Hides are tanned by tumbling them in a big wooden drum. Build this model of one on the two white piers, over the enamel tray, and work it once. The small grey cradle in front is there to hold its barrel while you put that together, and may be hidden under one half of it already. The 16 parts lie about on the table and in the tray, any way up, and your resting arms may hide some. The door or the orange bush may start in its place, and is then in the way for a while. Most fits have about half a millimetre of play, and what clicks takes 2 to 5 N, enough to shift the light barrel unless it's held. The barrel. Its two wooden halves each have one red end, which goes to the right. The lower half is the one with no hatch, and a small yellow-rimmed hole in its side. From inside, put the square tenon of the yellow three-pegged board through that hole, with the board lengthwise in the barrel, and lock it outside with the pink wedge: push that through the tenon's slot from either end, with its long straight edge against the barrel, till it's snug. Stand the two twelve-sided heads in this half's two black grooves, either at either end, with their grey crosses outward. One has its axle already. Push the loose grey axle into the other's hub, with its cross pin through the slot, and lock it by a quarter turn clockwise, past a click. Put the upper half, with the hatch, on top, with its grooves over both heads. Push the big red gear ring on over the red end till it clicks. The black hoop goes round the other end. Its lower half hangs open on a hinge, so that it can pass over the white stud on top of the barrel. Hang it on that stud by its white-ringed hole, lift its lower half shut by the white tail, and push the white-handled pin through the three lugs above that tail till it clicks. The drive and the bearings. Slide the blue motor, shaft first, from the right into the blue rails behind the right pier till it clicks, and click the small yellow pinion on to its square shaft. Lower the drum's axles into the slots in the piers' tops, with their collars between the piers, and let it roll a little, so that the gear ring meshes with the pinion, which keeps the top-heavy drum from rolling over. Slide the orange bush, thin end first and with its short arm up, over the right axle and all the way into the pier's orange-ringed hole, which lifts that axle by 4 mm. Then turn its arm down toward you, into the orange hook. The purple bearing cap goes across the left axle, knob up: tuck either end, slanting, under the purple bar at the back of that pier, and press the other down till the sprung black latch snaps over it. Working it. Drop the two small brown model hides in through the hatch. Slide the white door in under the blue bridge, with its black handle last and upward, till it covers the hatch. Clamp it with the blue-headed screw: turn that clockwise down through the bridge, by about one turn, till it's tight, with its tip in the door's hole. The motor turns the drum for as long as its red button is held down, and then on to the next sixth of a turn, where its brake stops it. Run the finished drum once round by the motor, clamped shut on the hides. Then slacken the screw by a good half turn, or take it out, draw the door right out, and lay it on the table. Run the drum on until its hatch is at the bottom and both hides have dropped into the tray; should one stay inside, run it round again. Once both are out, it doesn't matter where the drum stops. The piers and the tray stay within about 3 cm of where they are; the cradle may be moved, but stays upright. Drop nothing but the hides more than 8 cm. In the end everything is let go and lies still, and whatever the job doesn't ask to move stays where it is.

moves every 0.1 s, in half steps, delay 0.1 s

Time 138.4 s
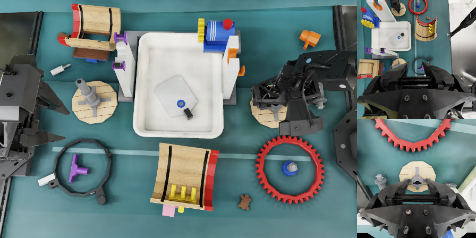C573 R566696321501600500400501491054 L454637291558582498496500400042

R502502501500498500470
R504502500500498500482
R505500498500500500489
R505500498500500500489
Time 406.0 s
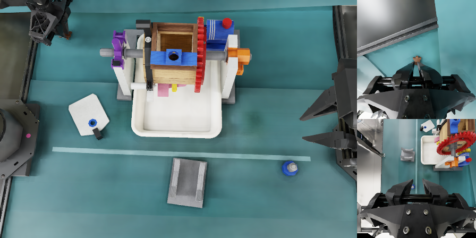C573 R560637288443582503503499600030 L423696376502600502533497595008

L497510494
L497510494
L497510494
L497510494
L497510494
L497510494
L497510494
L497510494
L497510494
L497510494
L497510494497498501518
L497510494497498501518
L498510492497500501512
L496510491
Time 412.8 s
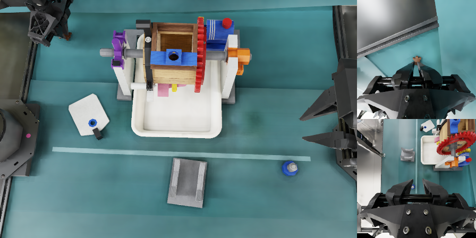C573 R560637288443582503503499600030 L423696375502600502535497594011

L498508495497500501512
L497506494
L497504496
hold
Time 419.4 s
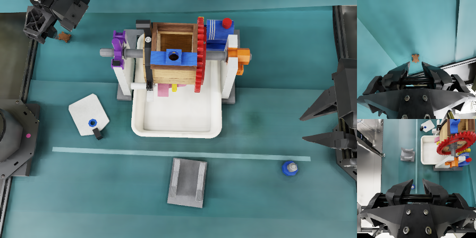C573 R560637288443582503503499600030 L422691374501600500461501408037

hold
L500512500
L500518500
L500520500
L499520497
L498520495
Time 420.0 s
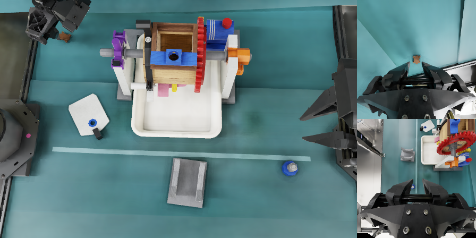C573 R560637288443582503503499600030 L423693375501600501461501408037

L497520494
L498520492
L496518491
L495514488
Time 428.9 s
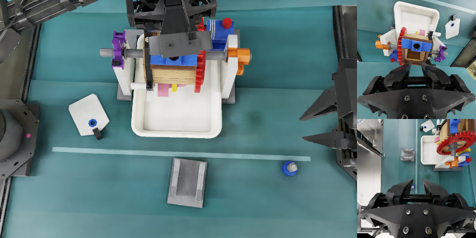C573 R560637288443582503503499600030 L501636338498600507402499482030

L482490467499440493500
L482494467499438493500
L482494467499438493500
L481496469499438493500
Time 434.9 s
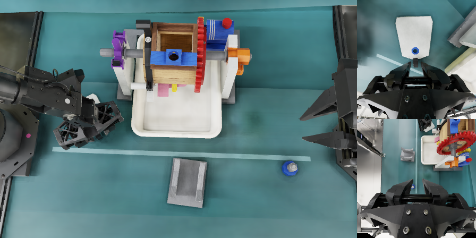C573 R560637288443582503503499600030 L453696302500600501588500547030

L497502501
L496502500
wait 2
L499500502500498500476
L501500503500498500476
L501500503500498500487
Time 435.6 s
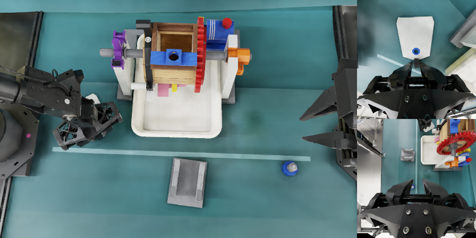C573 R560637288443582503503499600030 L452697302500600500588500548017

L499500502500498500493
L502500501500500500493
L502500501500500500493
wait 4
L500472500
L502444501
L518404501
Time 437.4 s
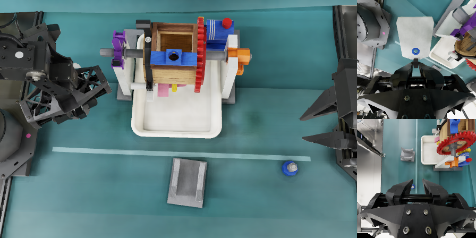C573 R560637288443582503503499600030 L455651302498600500588502548014

L610434474505538498490
L635464463505544498490
L638474457506544497490
L630484451506542497490
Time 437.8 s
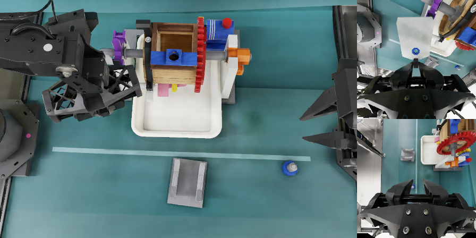C573 R560637288443582503503499600030 L473642299497600503596502529014

L622490449505540496490
L613500448505540496490
L609506448506540494490
L574506482506528494490
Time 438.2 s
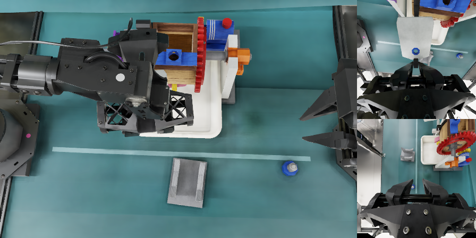C573 R560637288443582503503499600030 L493644291497600506600503506014

L540504518504514493490
L518492526502506492490
L512484520499502493490
L506482506501502494490
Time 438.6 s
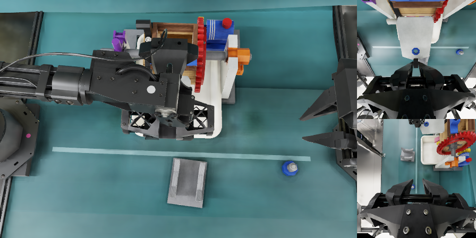C573 R560637288443582503503499600030 L500648292497600507600503497014

L504480497501502494490
L505480496501502494490
L505480496501504494490
L505480496501502494490
L502482496
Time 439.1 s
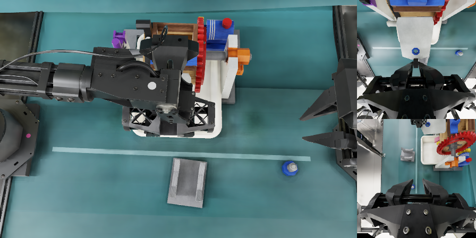C573 R560637288443582503503499600030 L500647293498600508600502497014

L500486496
L499488497
L502492496
hold
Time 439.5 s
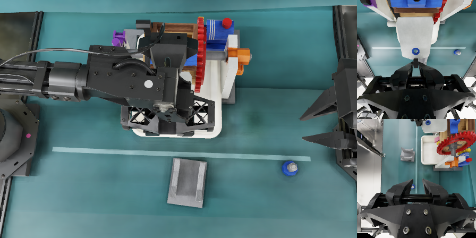C573 R560637288443582503503499600030 L500646293500600508600501497014

hold
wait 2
L502502505499502502490
L500506512
L501506514
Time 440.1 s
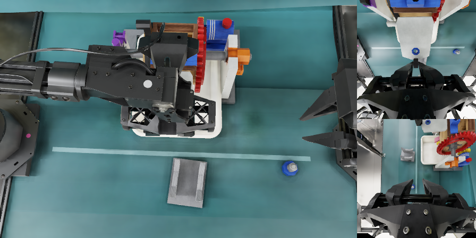C573 R560637288443582503503499600030 L501645292500600508600500496014

L501510514
L501512519
L500512516
L499512513
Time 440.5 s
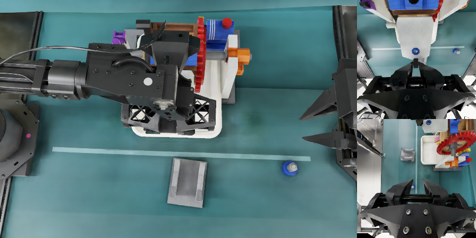C573 R560637288443582503503499600030 L501645293501600508600500495014

L499510511
L497512510
L498512508
L498512508
L498510508
L498510504
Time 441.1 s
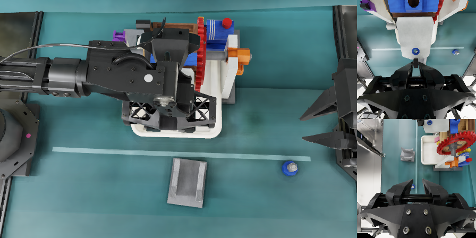C573 R560637288443582503503499600030 L501645294501600508600499495014

L496510503
L498508499
L500506500
L500504500
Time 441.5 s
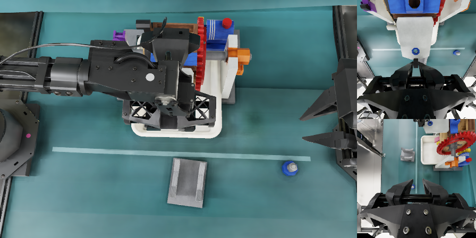C573 R560637288443582503503499600030 L501646295500600508600501496014

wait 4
L500500504
L501500507
L501498510
L500498512
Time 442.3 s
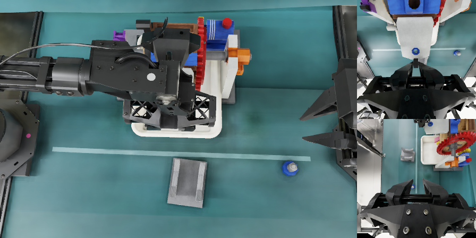C573 R560637288443582503503499600030 L501646295499600508600501495014

L501498514
L500498516
L502498517
L501496519
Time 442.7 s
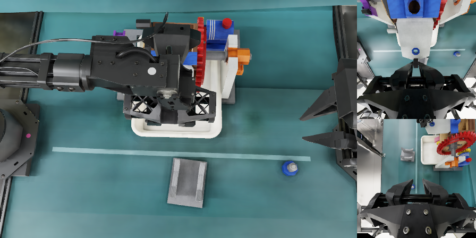C573 R560637288443582503503499600030 L501647297499600507600501495014

L501496514
L501496514
L501496514
L502496513
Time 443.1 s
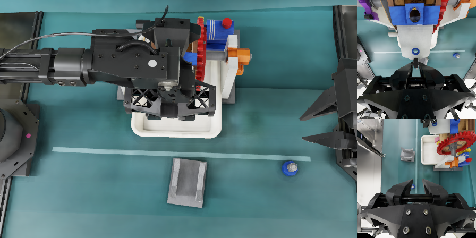C573 R560637288443582503503499600030 L501647300499600507600501495014

L501496510
L503496506
L502496505
L502496505
L502496505
L502496505
L503496504
L501496503
L501496503
L501496503
L502496501
L502496501
L502496501
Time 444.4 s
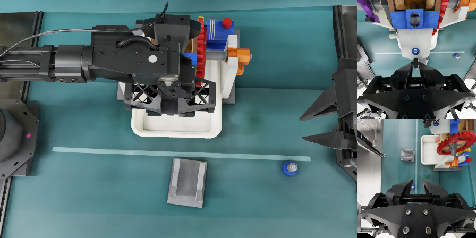C573 R560637288443582503503499600030 L501647301499600507600501496014

hold
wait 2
L502498496
L501498498498500499508
hold
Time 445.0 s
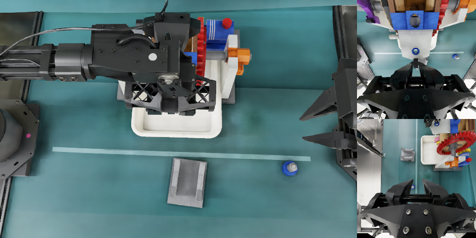C573 R560637288443582503503499600030 L501646302499600508600501496014

hold
hold
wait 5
L499494502497500501500
L498492504495500502500
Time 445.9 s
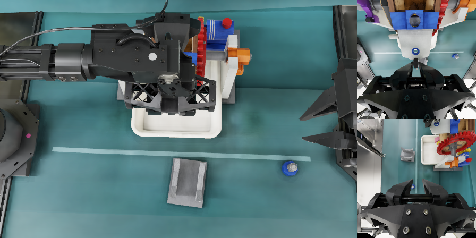C573 R560637288443582503503499600030 L501646302499600507600501496014

L499490506493500501500
L501490507490500501500
L500494512495500502500
L501498514
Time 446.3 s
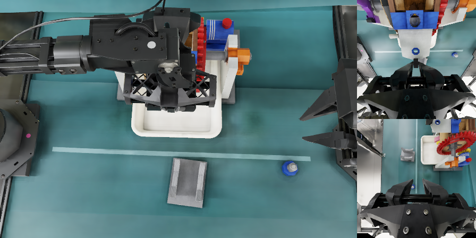C573 R560637288443582503503499600030 L501644302499600502600501496014

L502504513
L500506516
L502508522
L501508523
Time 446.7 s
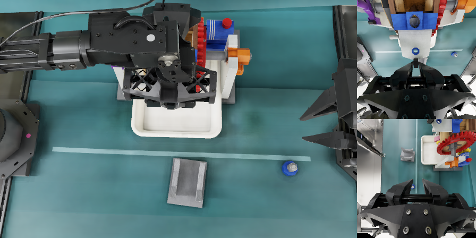C573 R560637288443582503503499600030 L501643303500600501600501495014

L501508528
L501508530
L500510532
L501510535
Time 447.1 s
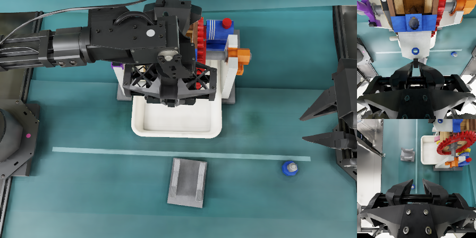C573 R560637288443582503503499600030 L501643305500600501600500494014

L501510535
L500510532
L500510532
L500510532
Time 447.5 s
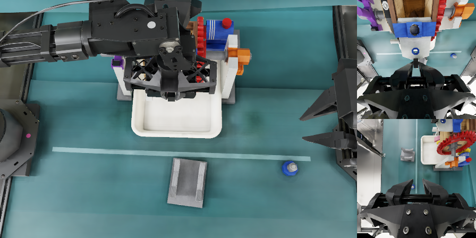C573 R560637288443582503503499600030 L501643307500600501600500494014

L501510530
L501508530
L501508530
L501508530
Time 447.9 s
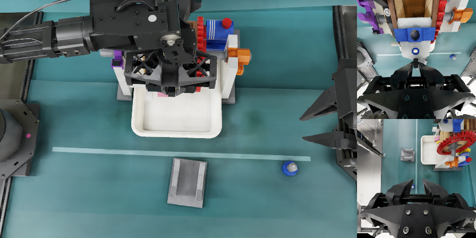C573 R560637288443582503503499600030 L501643310500600501600501494014

L501508530
L500510532
L500510530
L501508530
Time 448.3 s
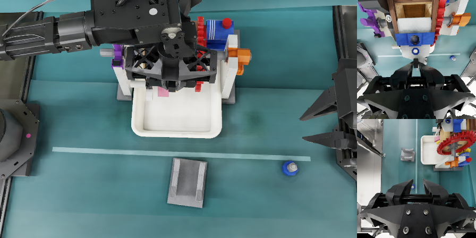C573 R560637288443582503503499600030 L502643313499600501600501494014

L501508530
L501508528
L500508530
L501508530
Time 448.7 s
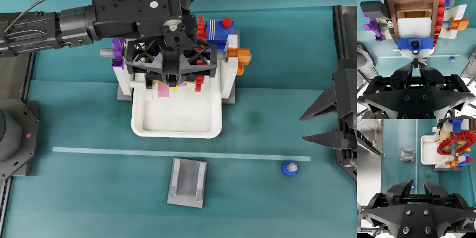C573 R560637288443582503503499600030 L502643315499600501600501495014

L501508528
L501508528
L501508528
L502508526
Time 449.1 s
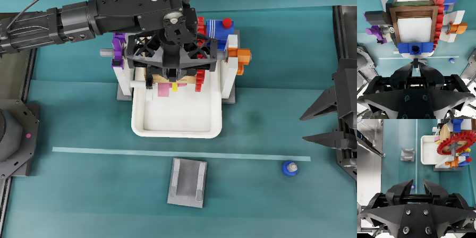C573 R560637288443582503503499600030 L502643318499600501600501495014

L500508521
L500508516
L500508512
L500508512
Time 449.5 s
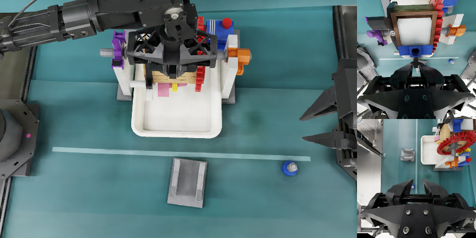C573 R560637288443582503503499600030 L502643320499600501600501495014

L500506512
L500506512
L500506509
L500504504
L500504504
L500504504
L500502504
L500502504
hold
L499502502500500500518
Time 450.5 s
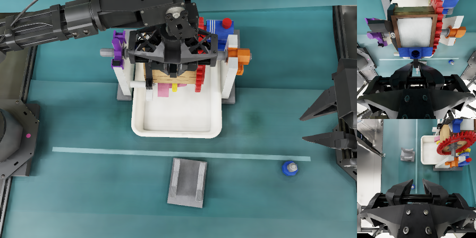C573 R560637288443582503503499600030 L502643320499600501600501495014

L499502502500500500518
L500500500497500501511
L501502489
L501500487
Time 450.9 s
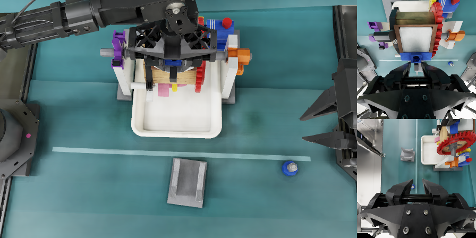C573 R560637288443582503503499600030 L502644323499600502600501496031

L501498489
L500498491
R504532497508484490506 L500468491
R506562494515466481506 L500440491
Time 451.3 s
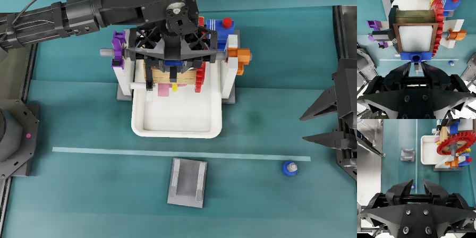C573 R560637288443582503501498600031 L502643322498600501600502496031

R511586492516458475500 L484430471505524491500
R515592494513456473500 L468434450507546483500
R522592494510454474500 L453442435510558478500
R524592493507454474500 L444454432510560478500
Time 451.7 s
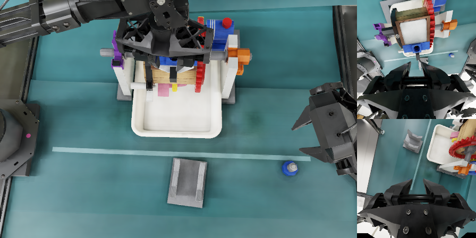C573 R562651286455589497472489595036 L499632317505600503598496479031

R531590490503452474500 L435472439513560480500
R536590488500452475500 L432482444514560478500
R542588486496452477500 L429492447516560479500
R545588484494452478500 L429500451516560479500
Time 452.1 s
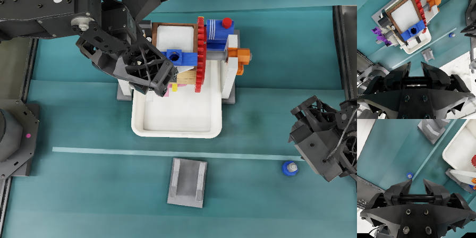C573 R567666285472595489441491580036 L488626307521598506581486443031

R537586482494464483500 L426508457518558480500
R529586481493476487500 L425516458518558480500
R518556487495488493500 L425526461520558481500
R513528493496496495500 L426534464520558481500
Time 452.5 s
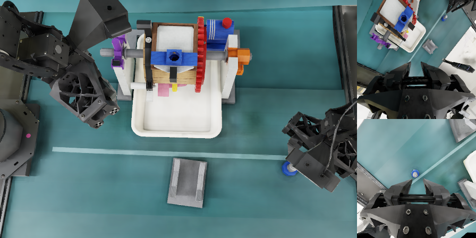C573 R572680282483597482424499565036 L475625299537593505552484416031

R509510496 L429544468522558480500
R508506498 L430550470522558480500
R508506498 L432560474524556481500
R508506498 L434566475525556480500
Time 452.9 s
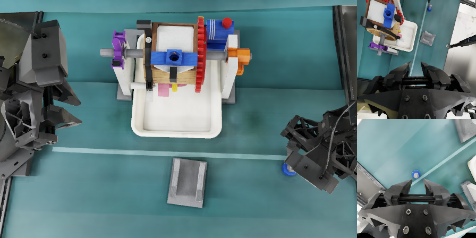C573 R573682282484597481423500563036 L461630293551586501516492402031

R505504498 L461552483516536488500
R504502500 L484534491506514497500
L499522497
L503520499
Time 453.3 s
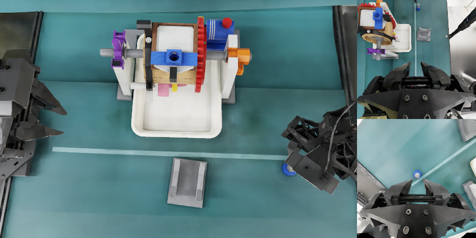C573 R573683281485597481423501563036 L454634291559580498496500400031

L504520497502500505500
L505518496
L504516497
L503510499
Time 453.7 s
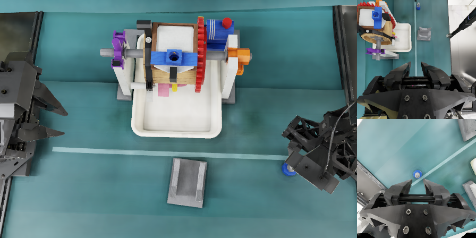C573 R574683281485597480423501564036 L454636291559581498496500400031

L502506501
hold
hold
hold
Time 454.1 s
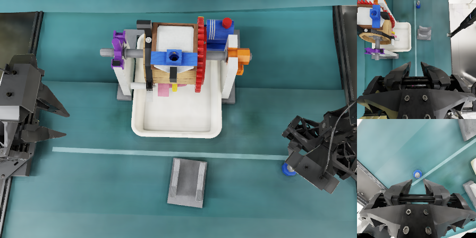C573 R574683281485597480423501564036 L454637291558582498496500400031

hold
R496518498
R496532495
R495538493500502500500
R495534493
R498522492
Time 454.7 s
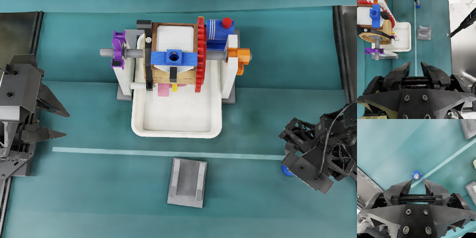C573 R573687281484597481424501565036 L454637291558582498496500400031

R498518492
R499520493
R499520493
R499520493
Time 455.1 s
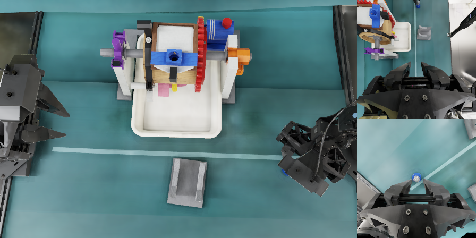C573 R572690281484597481424500565036 L454637291558582498496500400031

R499520493
R499518493
R499510493
R503506495
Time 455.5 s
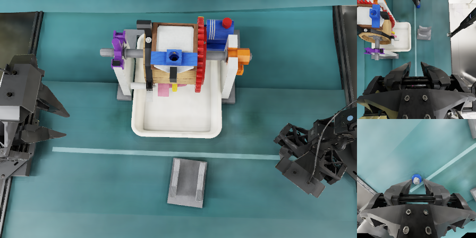C573 R572693280484597481424501565036 L454637291558582498496500400031

R503504495
R503504495
R503504495
R504504497
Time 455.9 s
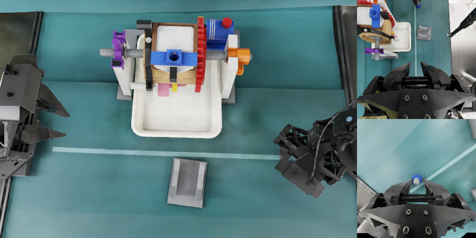C573 R572693280484597481424501565036 L454637291558582498496500400031

hold
hold
R500500500500500500472
R500500500500500500472
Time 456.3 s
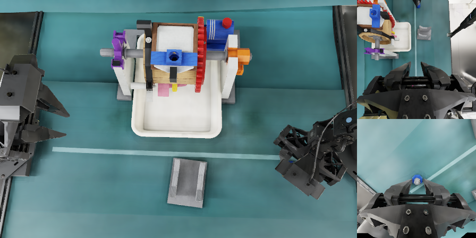C573 R572694279485597480424501564030 L454637291558582498496500400031

R500500500500500500484
R500500500500500500489
R500500500500500500489
R500500500500500500489
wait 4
R492472502503500504490 L518482496484484505521
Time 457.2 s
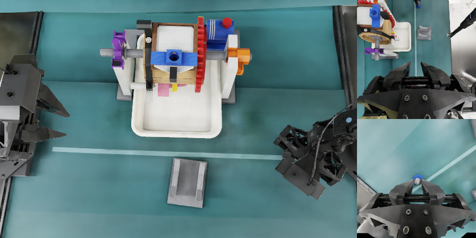C573 R572694279485597480424501564020 L454637291558582498496500400031

R485444503502498508490 L538462493467468507521
R443432516510490531490 L557444492455456507512
R400434532517486553490 L563436494452454508500
R382434544522484564490 L566436496452454508500
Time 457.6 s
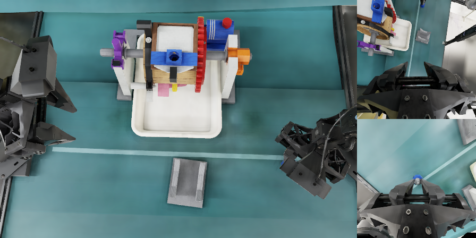C573 R568687281478596483421492561020 L461633290554584493516481403051

R378430551527486567490 L568436497453456506500
R382420556530490567490 L571436500451456505500
R387414556532490566490 L573434504451456505500
R396402559535492565490 L574434511451458505500
